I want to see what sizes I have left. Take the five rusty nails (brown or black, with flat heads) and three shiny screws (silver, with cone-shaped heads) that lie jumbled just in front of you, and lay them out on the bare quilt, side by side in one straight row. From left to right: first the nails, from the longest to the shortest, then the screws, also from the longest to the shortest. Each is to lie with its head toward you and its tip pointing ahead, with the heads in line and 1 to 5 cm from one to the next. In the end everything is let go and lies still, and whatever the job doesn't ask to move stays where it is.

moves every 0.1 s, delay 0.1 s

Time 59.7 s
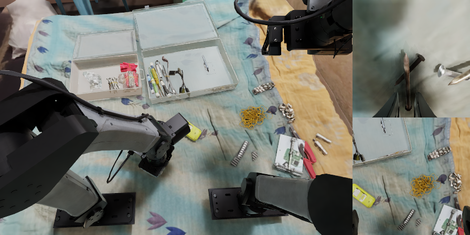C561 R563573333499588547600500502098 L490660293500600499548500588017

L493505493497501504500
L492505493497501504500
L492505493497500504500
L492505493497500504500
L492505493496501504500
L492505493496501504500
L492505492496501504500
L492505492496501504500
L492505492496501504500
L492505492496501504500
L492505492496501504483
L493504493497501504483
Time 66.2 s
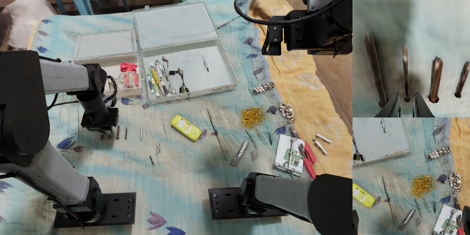C561 R563573333499588547600500502098 L445650319500599490600501505015

L507466494501517501500
L515477488500533501500
L521485484500546500500
L526491482500558500500
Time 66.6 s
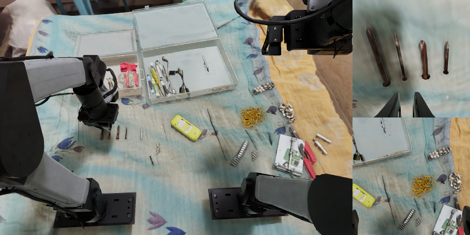C561 R563573333499588547600500502098 L449643318499600492598500481015

L528495478500566500500
L529495477500571500500
L529495479501573499500
L529495481501573498500
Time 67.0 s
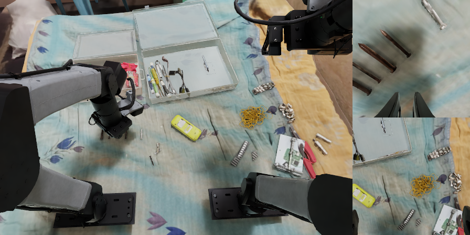C561 R563573333499588547600500502098 L459643311495600493564498424015

L529496482500574498500
L532496482500574496500
L535496480499574494500
L535496480499574494500
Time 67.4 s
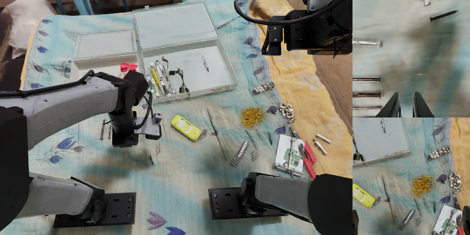C561 R563573333499588547600500502098 L468643306494600495505495400015

L535496480499574494500
L532497480498570495500
L530497481498566495500
L525497486499553496500
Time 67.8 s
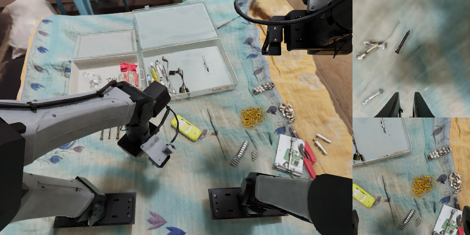C561 R563573333499588547600500502098 L479642299494600497431493428015

L521497490499542496500
L515504494500528496500
L512510497500519496500
L509517498499511497500
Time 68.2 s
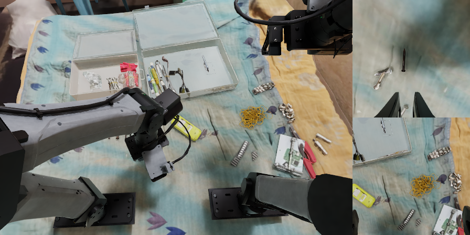C561 R563573333499588547600500502098 L483643298495600499411495455015

L505522496499506498500
L505520496499504498500
L505516497499502497500
L504510499500501498500
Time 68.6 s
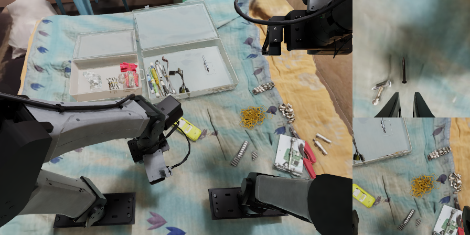C561 R563573333499588547600500502098 L483650297494600498409494459015

L502507500500499499500
L501504498
L501502497
L501501496
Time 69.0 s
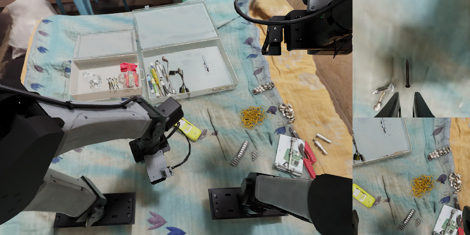C561 R563573333499588547600500502098 L484651298495600499409495459015

L500501496
L500501497
L499501497
L500501496
L500501496
L500501496
L500501496
L500501496
L500501496
L499501496
L501504495499500499500
L503507495499500498500
L504511496
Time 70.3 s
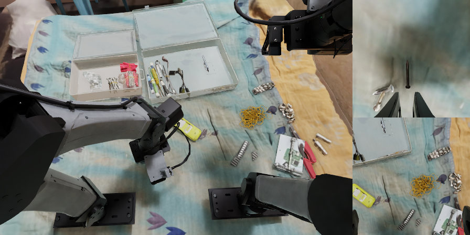C561 R563573333499588547600500502098 L483652298495600499409495459015

L504514496
L504515497
L504514497
L505511498
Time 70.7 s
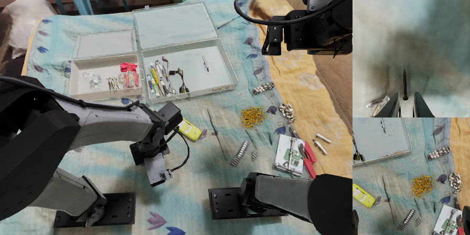C561 R563573333499588547600500502098 L483657297494600498409494459015

L505510498
L504508499
L501506499500500499500
L501504499
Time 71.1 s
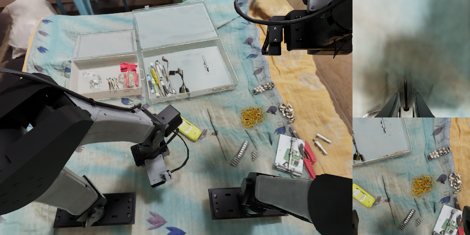C561 R563573333499588547600500502098 L483659297495600499409495459015

L501502498
L501501498
L500501497
L500501497
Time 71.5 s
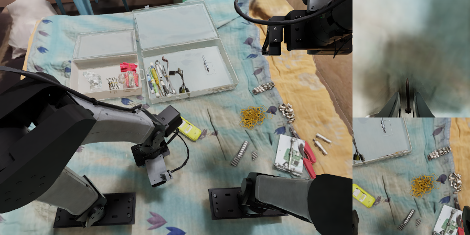C561 R563573333499588547600500502098 L483660297495600499409495459015

L500501497
L500500497
L500500497
L500500497
L500500497
L500500497
L500500497
L500500497
L500500498
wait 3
L501500499499500500484
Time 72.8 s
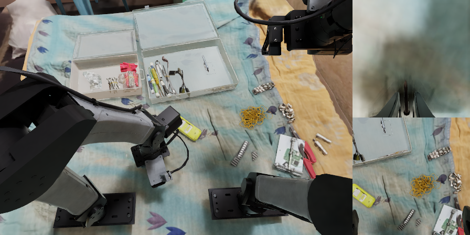C561 R563573333499588547600500502098 L483660297495600499409495459015

L501500499499500500484
hold
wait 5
L502491501
L503482503501500499498
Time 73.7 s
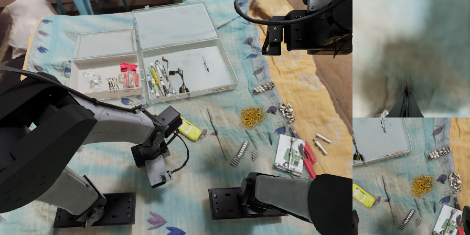C561 R563573333499588547600500502098 L483660297495600498409495459003

L502473503
L501467503
L498466503501491498498
L495469503499482499498
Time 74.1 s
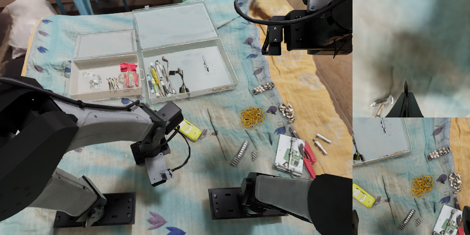C561 R563573333499588547600500502098 L484653297496600498409496459003

L490476506497466499498
L487481511498454499498
L485486517499441499498
L486489521501434498498
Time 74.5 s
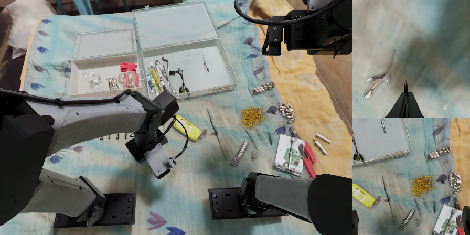C561 R563573333499588547600500502098 L481648299497600493431493428003

L487491525503429497498
L488493526503426497498
L489493527504425497498
L490493530506425497498
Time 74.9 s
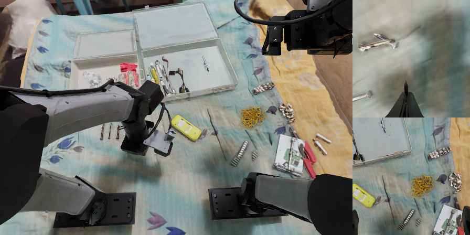C561 R563573333499588547600500502098 L475647303502600491495491401003

L487494533508424498498
L485494536510424500498
L484494537511423500498
L483493537511423501498
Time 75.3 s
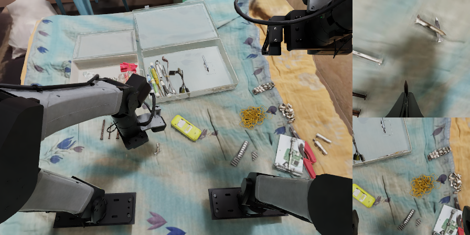C561 R563573333499588547600500502098 L471647309505600495563493423003

L483493536511426502498
L483493536511430503498
L486499534511443503498
L487505531510453503498
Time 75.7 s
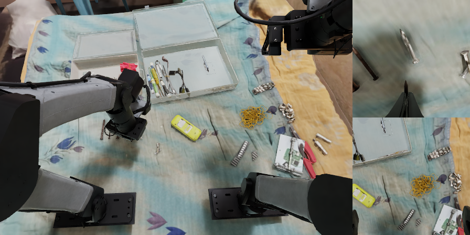C561 R563573333499588547600500502098 L468647314503600501597497478003

L488512525510468503498
L490516522509478503498
L491517518508487503498
L490517514507492503498
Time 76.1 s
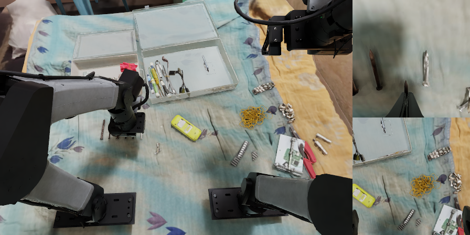C561 R563573333499588547600500502098 L467652317501600503600498502003

L492512512507496503498
L494507511507498502498
L495503511506499502498
L495501511506499502498
